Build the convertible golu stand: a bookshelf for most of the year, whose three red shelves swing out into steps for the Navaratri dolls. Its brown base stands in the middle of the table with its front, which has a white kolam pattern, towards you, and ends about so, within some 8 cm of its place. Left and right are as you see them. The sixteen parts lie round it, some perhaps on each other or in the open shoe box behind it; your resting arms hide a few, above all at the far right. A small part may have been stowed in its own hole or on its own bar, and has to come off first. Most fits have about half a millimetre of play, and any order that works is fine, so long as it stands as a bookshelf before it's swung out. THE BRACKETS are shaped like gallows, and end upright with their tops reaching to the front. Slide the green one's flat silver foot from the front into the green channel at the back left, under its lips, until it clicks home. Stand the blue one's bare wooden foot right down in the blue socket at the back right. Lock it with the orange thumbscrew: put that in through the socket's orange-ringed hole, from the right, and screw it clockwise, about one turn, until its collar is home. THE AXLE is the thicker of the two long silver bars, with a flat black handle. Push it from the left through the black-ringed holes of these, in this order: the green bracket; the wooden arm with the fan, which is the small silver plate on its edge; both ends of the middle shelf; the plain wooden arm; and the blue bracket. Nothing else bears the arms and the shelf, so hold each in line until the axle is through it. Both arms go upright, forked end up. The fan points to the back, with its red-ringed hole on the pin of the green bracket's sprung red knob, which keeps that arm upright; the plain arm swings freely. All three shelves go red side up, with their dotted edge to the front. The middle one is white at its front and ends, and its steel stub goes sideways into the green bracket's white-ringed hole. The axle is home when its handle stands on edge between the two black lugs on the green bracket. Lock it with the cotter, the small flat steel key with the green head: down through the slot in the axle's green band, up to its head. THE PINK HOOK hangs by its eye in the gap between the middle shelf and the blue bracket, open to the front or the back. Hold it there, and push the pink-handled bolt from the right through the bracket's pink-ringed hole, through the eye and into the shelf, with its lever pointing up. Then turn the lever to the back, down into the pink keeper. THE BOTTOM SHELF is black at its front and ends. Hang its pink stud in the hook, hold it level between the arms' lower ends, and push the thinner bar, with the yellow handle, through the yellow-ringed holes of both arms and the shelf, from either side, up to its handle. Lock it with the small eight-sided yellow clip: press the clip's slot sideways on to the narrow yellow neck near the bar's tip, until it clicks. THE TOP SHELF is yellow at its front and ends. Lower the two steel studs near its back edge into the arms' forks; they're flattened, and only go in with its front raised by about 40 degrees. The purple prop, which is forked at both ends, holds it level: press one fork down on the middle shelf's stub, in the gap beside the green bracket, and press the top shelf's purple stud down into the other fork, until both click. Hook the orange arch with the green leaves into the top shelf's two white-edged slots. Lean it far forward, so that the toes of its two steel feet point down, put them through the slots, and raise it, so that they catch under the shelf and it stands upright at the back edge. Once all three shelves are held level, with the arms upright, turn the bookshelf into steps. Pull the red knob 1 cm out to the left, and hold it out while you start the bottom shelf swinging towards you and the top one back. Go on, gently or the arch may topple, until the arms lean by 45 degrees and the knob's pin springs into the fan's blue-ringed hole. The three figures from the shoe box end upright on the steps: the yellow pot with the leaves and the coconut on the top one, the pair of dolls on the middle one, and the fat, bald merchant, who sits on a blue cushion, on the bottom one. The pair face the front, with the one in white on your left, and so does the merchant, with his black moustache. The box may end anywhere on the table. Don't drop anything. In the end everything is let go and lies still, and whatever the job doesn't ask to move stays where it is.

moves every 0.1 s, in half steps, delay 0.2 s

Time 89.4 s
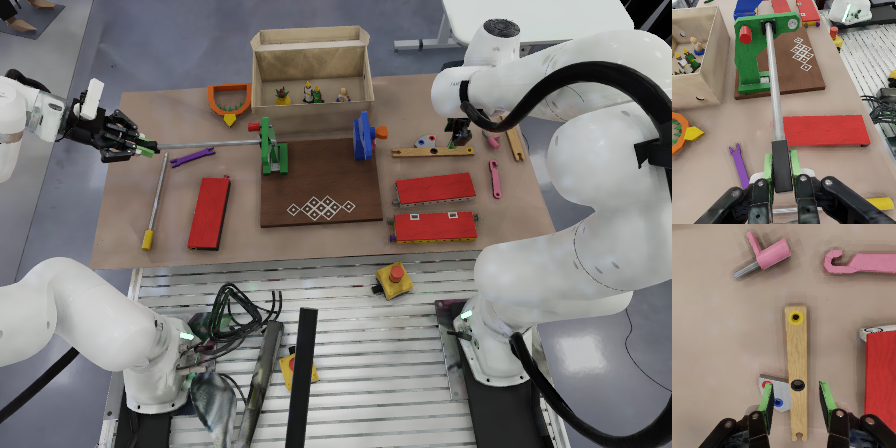C564 R575718420498600502505502400050e588591318 L391693392577564503505499400017e359599282

hold
hold
hold
R504522498
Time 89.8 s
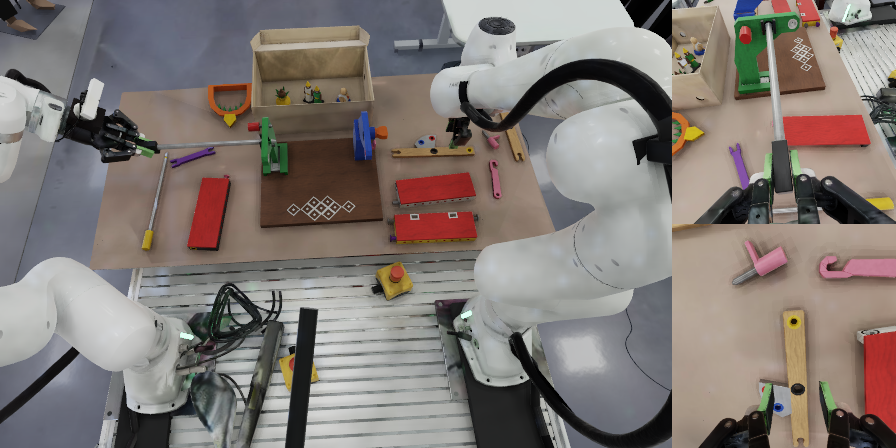C564 R576719420500600500503500400050e588591319 L391693392577564503505499400017e359599282

R505540497
R506544499
R503532503
R503522503
R503522500
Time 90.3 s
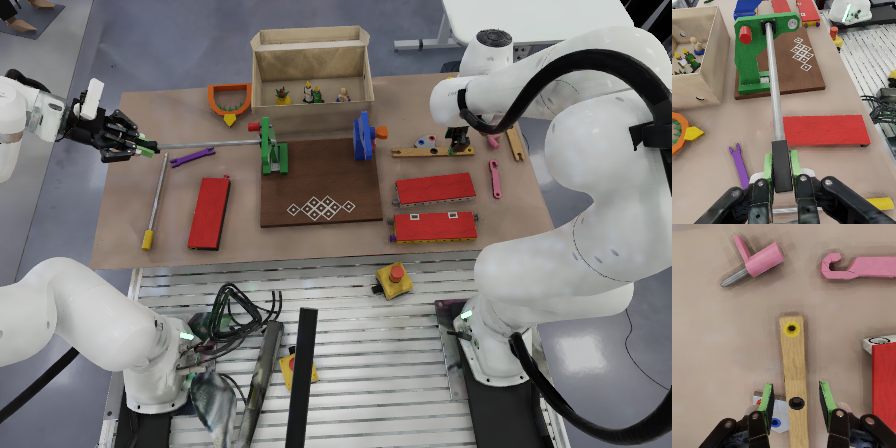C564 R577725419500600501503501400050e589592323 L391693392577564503505499400017e359599282

R503522500
R502512501
R502510501
R502512501
